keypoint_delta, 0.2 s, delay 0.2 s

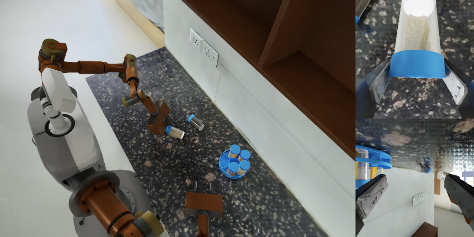R 124 1103 352, 9 40 91, -99 1 10, 62. L -46 1101 647, 40 91 -10, -26 1 -96, 46. Camera 1185, 0 84 55, 100 0 0

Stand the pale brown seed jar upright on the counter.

R500500500505500499496500500 L552460482425518552424519448
